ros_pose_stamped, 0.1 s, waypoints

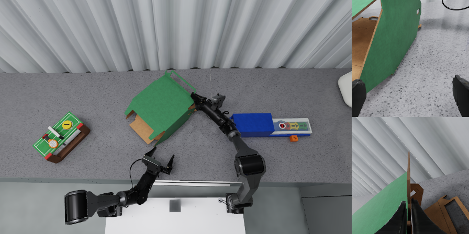R 491 -109 137, 73 68 -1, 53 -57 -63, 2. L 221 46 64, 85 -45 -28, -46 -89 1, 89. Camera -1 -4 1056, 38 -1 -92, -3 -100 0
right_pose: {position: {x: 0.4912, y: -0.1092, z: 0.1371}, orientation: {x: -0.712, y: -0.026, z: -0.529, w: 0.461}}
right_gripper: {position: 0.0025}
left_pose: {position: {x: 0.2206, y: 0.0459, z: 0.0639}, orientation: {x: 0.777, y: -0.189, z: 0.582, w: 0.146}}
left_gripper: {position: 0.0894}

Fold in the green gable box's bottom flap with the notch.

right_pose: {position: {x: 0.4896, y: -0.1085, z: 0.1476}, orientation: {x: -0.705, y: -0.050, z: -0.549, w: 0.447}}
right_gripper: {position: 0.0000}
left_pose: {position: {x: 0.2099, y: 0.0627, z: 0.0719}, orientation: {x: 0.758, y: -0.220, z: 0.593, w: 0.160}}
left_gripper: {position: 0.0902}
